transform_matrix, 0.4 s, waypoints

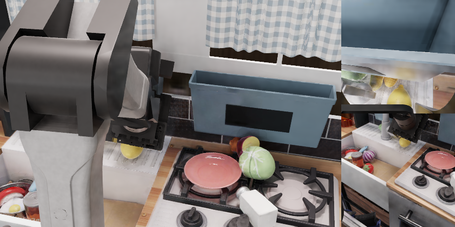R 413 77 36, 73 26 -64, 18 -97 -19, 58. Camera -220 -153 562, 80 20 -57, 24 -97 0
matrix: 0.664 0.180 0.726 0.413 -0.023 -0.965 0.260 0.077 0.748 -0.189 -0.636 0.036; gripper: 0.058

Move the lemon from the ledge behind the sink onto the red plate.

matrix: 0.656 0.167 0.736 0.421 -0.025 -0.970 0.242 0.079 0.754 -0.177 -0.632 0.024
